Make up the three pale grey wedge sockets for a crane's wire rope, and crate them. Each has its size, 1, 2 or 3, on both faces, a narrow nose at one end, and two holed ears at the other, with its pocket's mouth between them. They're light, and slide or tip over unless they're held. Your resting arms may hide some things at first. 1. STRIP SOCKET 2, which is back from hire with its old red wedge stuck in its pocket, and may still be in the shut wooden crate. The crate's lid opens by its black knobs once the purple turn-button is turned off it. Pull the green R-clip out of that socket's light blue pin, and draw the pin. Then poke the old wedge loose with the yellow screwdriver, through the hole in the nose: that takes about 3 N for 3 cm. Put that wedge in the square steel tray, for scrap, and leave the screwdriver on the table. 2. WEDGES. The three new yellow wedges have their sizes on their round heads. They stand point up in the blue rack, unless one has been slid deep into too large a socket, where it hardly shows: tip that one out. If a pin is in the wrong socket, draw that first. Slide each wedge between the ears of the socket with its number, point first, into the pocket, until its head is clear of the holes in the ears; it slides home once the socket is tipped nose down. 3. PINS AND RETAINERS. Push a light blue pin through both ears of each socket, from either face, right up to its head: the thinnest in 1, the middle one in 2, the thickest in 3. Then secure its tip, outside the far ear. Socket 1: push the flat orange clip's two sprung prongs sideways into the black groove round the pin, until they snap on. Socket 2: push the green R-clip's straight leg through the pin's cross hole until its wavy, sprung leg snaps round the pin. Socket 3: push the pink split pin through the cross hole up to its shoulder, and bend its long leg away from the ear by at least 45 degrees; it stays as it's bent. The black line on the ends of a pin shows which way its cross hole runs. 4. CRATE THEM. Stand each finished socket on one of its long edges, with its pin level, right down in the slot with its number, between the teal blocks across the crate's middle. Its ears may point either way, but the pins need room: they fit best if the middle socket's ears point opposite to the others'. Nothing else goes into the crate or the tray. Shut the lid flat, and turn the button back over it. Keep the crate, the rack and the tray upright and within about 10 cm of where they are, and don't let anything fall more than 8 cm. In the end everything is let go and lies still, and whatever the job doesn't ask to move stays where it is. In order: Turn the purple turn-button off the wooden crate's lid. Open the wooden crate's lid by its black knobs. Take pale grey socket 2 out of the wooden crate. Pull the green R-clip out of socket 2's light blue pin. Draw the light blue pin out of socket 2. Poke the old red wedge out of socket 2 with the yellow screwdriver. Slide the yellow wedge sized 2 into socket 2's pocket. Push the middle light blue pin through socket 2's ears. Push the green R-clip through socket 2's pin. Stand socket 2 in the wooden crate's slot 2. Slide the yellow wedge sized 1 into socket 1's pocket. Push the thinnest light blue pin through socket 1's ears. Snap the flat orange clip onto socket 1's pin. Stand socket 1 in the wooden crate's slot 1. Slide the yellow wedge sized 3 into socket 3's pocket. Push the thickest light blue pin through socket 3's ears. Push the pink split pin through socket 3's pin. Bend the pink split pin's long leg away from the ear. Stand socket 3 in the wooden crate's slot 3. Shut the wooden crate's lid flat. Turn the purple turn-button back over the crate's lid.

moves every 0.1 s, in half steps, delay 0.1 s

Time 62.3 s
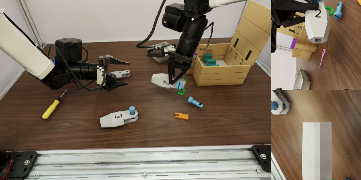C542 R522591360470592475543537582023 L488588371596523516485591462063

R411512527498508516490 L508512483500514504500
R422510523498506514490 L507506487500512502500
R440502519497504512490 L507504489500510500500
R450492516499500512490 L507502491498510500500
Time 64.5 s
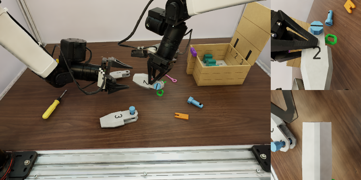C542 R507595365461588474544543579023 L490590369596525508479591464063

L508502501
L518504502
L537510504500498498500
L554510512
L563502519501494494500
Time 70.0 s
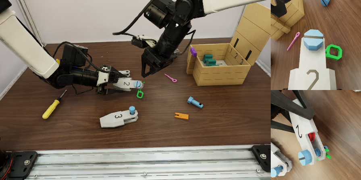C542 R501589368456589512565523572039 L483601375590540516487560421049

R433494577563576525500 L434514536421440516490
R448498569553568522500 L445506541433440514490
R467510562542558515500 L457494543447446510490
R480520555535552510500 L465484545459450507490
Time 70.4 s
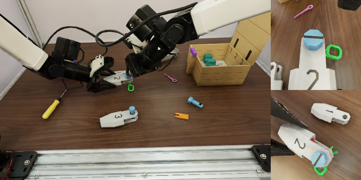C542 R489589373456576547581513557039 L474601382582551526510531405049

R486518548533546508500 L468480538463454507490
R485512542531542508500 L470482532464456506490
R484508538529538509500 L471484526464458504490
R484502536527536509500 L470486520466460504490
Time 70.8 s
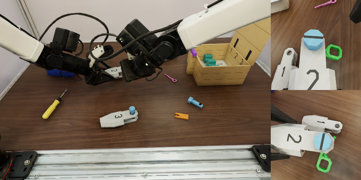C542 R486593376463569562589508544039 L471597388575557534530517406049

R486494536523530509500 L473488511468466504490
R488484534522526511500 L477488507470468504490
R492482531517520510500 L482490504476476503490
R495484527515516508500 L486492504482482502490
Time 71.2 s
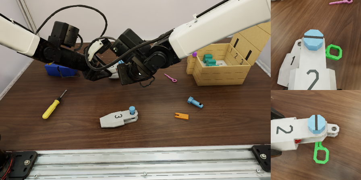C542 R485595378468565569593506537039 L467596390568562538545505411049

R495488523513514507500 L492496501488490501490
R494490521511512505500 L496496500492494501490
R496492519511512505500 L498494500
R496494517508510503500 L498492502
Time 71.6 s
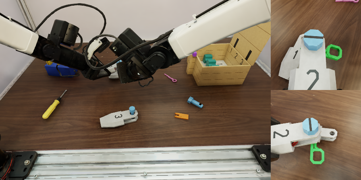C542 R485593379469562572594507535039 L466596390565565539551500414049

R499494512506506503500 L500490502
R499494508 L500492502
R500496504 L500494502
hold
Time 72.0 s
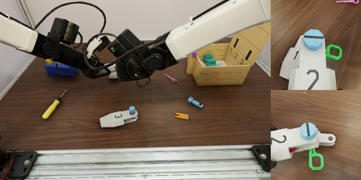C542 R484593381470559575595507532039 L466595390565565539551500414049

hold
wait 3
R499506508502500500500
R496510517506500501500
R490524531510500503500
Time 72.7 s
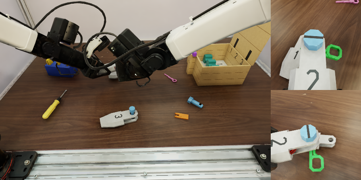C542 R484592381470558575595508532039 L466595390565565539551500414049

R487540544516498502500
R488552548516498498500
R494554553514500496500
R499542544509500495500
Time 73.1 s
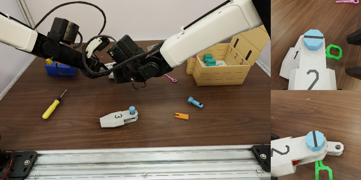C542 R480597386467553578594510533039 L466595390565565539551500414049

R498528536508500497500
R497510527506498497500
R494498519
R496494515
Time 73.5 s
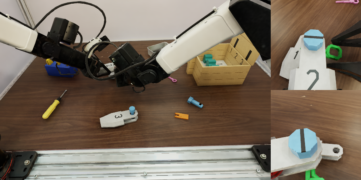C542 R480602390469552579594507532039 L466595390565565539551500414049

R495494513
R497498512
R499500510
R499500510
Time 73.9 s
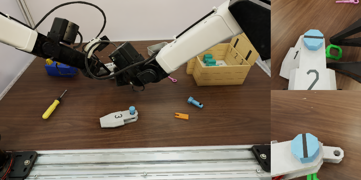C542 R480602390468551580594507533039 L466595390565565539551500414049

R501502506
hold
hold
hold
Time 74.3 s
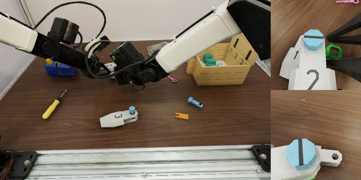C542 R480602392469551580594506533039 L466595390565565539551500414049

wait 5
R500500500500500500495
R500500502500500500495
R502500502500502500492
R502500502500502500492
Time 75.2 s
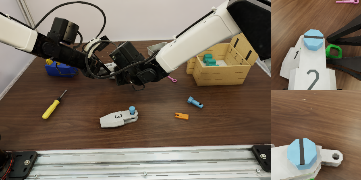C542 R480602392468551580594506533034 L466595390565565539551500414049

R502500502500502500492
R502500502500502500492
R502500502500502500492
R502500502500502500492
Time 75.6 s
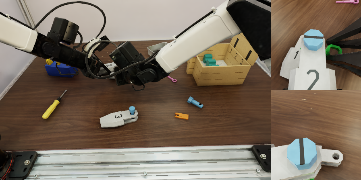C542 R480602392468551580594506533024 L466595390565565539551500414049

R502500502500502500492
R502500502500502500495
R502500500491492495495
R504502498485484490506
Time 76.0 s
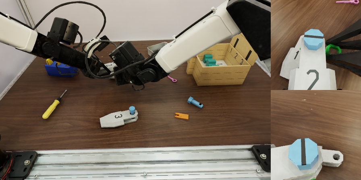C542 R480602392468551580594506533022 L466595390565565539551500414049

R504498500476476487500
R508494497472468483500
R512494486476472483500 L503500496
R519496476482478484500 L507500493
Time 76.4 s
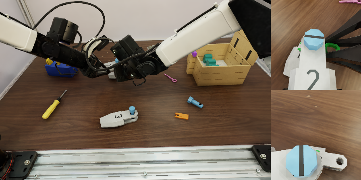C542 R479601394463557573591508540022 L465595391564566540553500415049

R519496476488486487500 L507500493
R519496472491490491500 L505500493
R520496467493492491500 L504500498
R520496469493492493500
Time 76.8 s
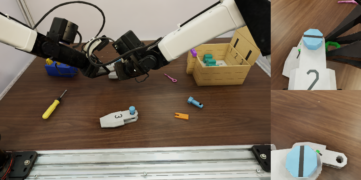C542 R479601393462561569590507543022 L465595391565565539552500415049

R521498471493492493500
R521498475495494493500
R519498476495494493500
R517498478495494493500
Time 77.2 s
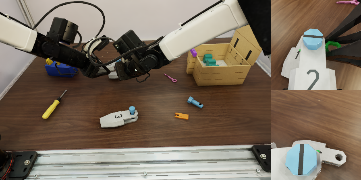C542 R480601392462562569590507544022 L466595390565565539551499414049

R519498478495494493500
R516498480495494495500
R510500487497496494500 L495502505
R505500493 L493502507
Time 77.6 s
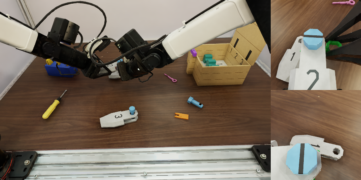C542 R482601390462564567589506545022 L467594389567565537549499413049

R502502496 L489504509502494504490
L489504509502494504490
L491502509502496504490
L491502507
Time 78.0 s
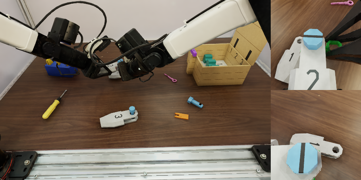C542 R482601390462564566589505546022 L467594389567565536549498413049

L491502507
L491502507
L493502507
L495502505
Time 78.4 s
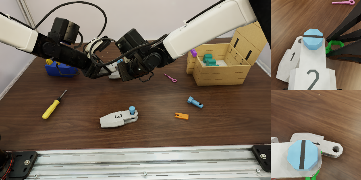C542 R482601390462565566589505546022 L467595389566565537549500413049

L496500502
R500498504
R499496508 L507500491498504496490
R497492508503502506500 L512498486496506497490
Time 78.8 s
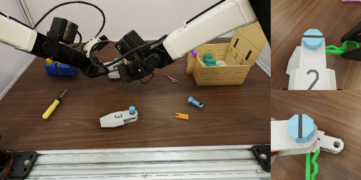C542 R483602388463566565588504547022 L464595392563566541553502415049

R493488511505502505500 L512498486496506497490
R493488511505502505500 L512500486496506497490
R490486517505502507500 L512500486496506497490
R487488522505502507500 L509502489496506497490
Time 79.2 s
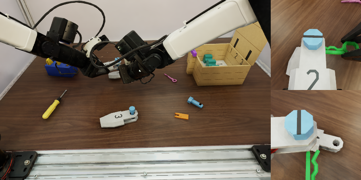C542 R483602388463567565588504547022 L465595392564565541553502415049

R481490524505500507500 L505502491
R477490527505498507500 L503502494
R475490529505498507500 L505502493
R472490532507498509500 L503502494
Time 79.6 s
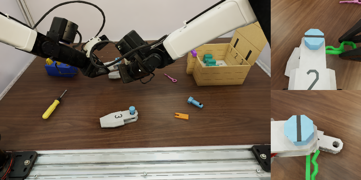C542 R483602389463566565588504547022 L465594391564565540552501415049

R465494530505496509500 L502502496
R463502527505494507500 L498504498
R466508520503494506500 L496506500
R468510516502494504500 L496504500
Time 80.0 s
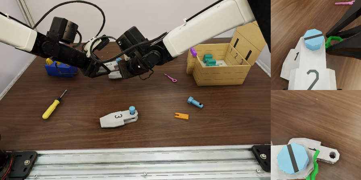C542 R482600393462563567589504546022 L466594390566565538550499414049

R471508512500494504500 L496504502
R471508510500494504500 L496504502
R473508507500494504500 L496504502
R473508507500494504500 L498504502
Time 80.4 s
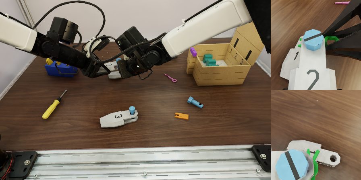C542 R482600394462563568589504546022 L466594390566565538550499414049

R476508505500494504500 L498502502
R482504502499496506500
R486496500501496506500
R490492499
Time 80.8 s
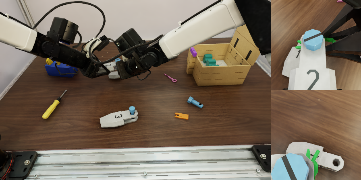C542 R480602395461563567588504547022 L465595391565566539552500414049

R490492501
R492492501
R492492501
R492492501
R492492499
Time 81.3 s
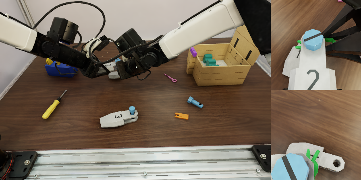C542 R480602395461563567588504547022 L465595391564566539552500414049

R494492499
R494492499
R494492499
R494492499
R494492499
R494492499
R494494499
R494494499
R494492499
R494494499
R496494498
R496494498
R496494498
R495494495
R495494491500502504500
R494494483
R493494475
R493496475
R494496468
R498498464
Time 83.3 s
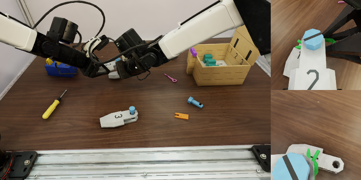C542 R480602395462562568589504546022 L465594391565565539552500415049

R497498462
R501498458
R502496453494496503500
R504494453494496501500
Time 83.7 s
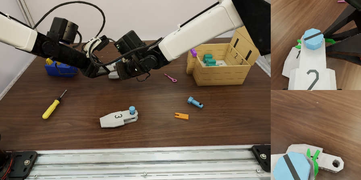C542 R480602395462561570589505545022 L465595391565566539552499414049

R505492455494496501500
R503492457494496499500 L498496504
R503492459494496499500 L498498504
R501492460494494499500 L497498506
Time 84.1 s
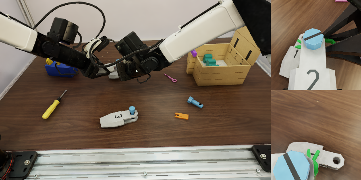C542 R480602394461560570589506544022 L466595390566566537551498414049

R501492460496494498500 L499496506
R501492460496494498500 L498498504
R502492464496494497500 L497498506
R494494470496494498500 L493498511504494503490
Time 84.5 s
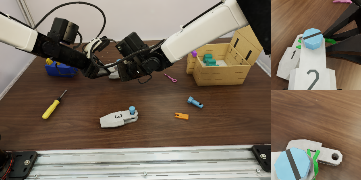C542 R482602393462561570590506544022 L466595389567565536549497413049

R491498477496494498500 L490500513504494503490
R489502479496494498500 L491500511504494503490
R490504481496494500500 L491500511504494503490
R490504481496492498500 L491500511504494503490
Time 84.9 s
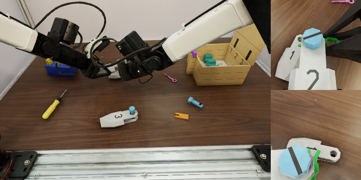C542 R482601392463561570590506543022 L467595389567565536549497413049

R488504481496492498500 L489500511504494503490
R488504481496492498500 L489500511504494503490
R488504481496492498500 L491500511504494503490
R488504481496492498500 L492498513504494503490
R488504481496492498500 L491500511504494503490
R488504481496492498500 L491500511504494503490
R488504481496492498500 L492500513504494503490
R495502491496492498500 L495500507504494503490
R500500500496492498500 L498500502504494503490
R500502500496492498500 L498500502504494503490
R498502500496492498500 L497500504504494503490
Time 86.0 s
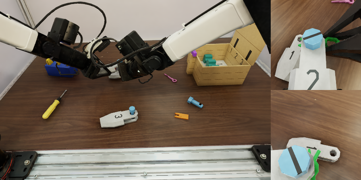C542 R482601391463561570590506543022 L467595389567565536549498413049

R498502500498492500500 L495500505504494502490
R496500500498492500500 L495500505504494502490
R496500500498492500500 L495500505504494502490
R496500500498492500500 L493500507504494502490
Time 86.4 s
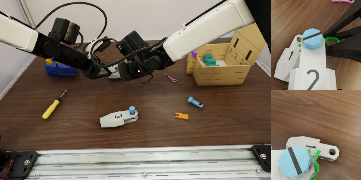C542 R483601391463562570590506543022 L467595389566566536549498413049

R494500501498492500500 L493500505504494502490
R494500501498494500500 L493498505504494502490
R496500500 L495498505
R496498500 L495496505
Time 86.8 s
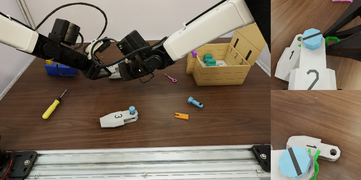C542 R483601391462562568589506545022 L467596389566566537550499413049

L497496506
L497496506
L497496506
R494500497 L497496506
R491504493500504500500 L498496504
R491506493 L498496504
R491506493 L498496504
R491506493 L498496504
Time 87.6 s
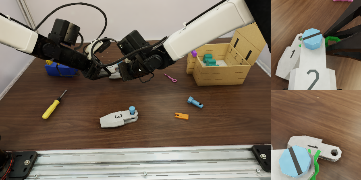C542 R482601391461562568589506546022 L467595389565566538551500414049

R491506493 L498496504
R491506493
R491506493
R491506495
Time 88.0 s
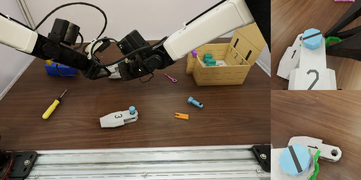C542 R482601391461562568589507545022 L467595389565566539551500414049

R493508493
R493510493
R493510493
R493510493
R493510493
R493510493
R493510493
R493510493
R493510493
R491508491500500498500
R491506489502498500500
R492506485
R495506478
R497506478
R499506474
R502508469
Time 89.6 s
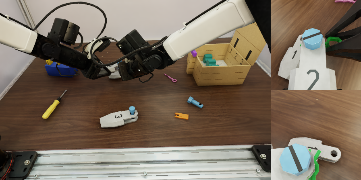C542 R482601391462561569589506544022 L466595389565565539551501414049

R502508469
R501506472
R499506476
R497506476
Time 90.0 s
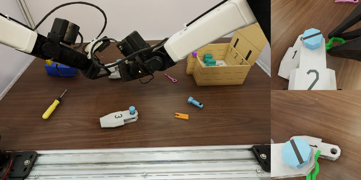C542 R483601390462561569590506544022 L466595389565566539551501414049

R497506476
R497506476
R497506478
R497506478
R497506478
R497506478
R497506478
R497506478
R497506478
R499508478
R497506476
R501504488
R502502500
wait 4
L504502498
L504502498
hold
hold
hold
R504502500
R506504501500498500500
R510506499
R515508494500502500500
R520508483
R521508475
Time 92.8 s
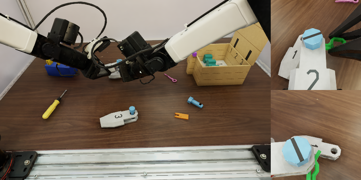C542 R483600390461560569589507545022 L466595389565565539551501414049

R523510471
R521512471 L500504498
R519512474 L500504498
R519512478 L500504498
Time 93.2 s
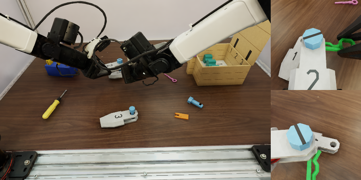C542 R484600386459560568588507546022 L467594389565565540551501414049

R524514483502506496500 L500506496
R558530517503518488500 L495514491492502503490
R568534530502524484500 L495516489490502503490
R582546543503530477500 L494518487489502505490
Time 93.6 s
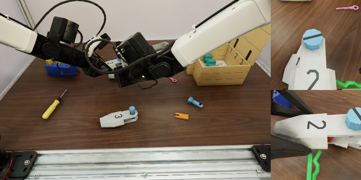C542 R477596377446557562581515556022 L467592391566562542551503414049

R580544547503532477500 L496518486491502505490
R580544547503532477500 L496518486491502505490
R580542549503532477500 L497514490492502503490
R581542551505532477500 L497510492494502503490
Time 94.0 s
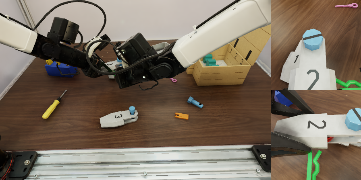C542 R477596376446558561581516557022 L467594390566564540551502414049

R581540551505532477500 L497508494
R581538553505534477500 L500504496
R577536551506534479500
R568530546506530479500 L500496502
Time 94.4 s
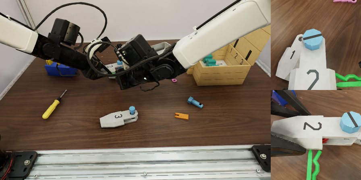C542 R478598376447559561581515556022 L467595389565566538551499414049

R559526541506526481500 L500494504
R544518527506520485500 L500494504
R528512515507514489500 L500494504
R515508506505508491500 L500494504
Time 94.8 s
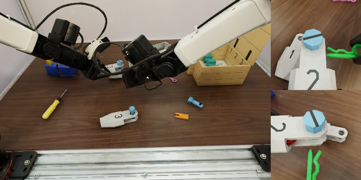C542 R485600381456561566587510548022 L467595388565566537550499414049

R509506505503506496500 L500494504
R502504504 L500494504
L500494504
R496504500 L500496504
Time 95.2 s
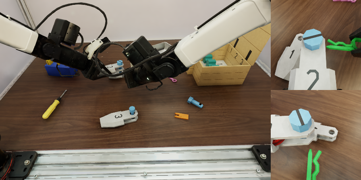C542 R487601382461561569589506545022 L467595388565566537550499414049

R496504498 L500494504
R496504498 L500494504
R496504498 L500496504
R496504498 L500496504
R496504498 L500496504
R496504498 L500496502
R496504498 L500496502
R496504498
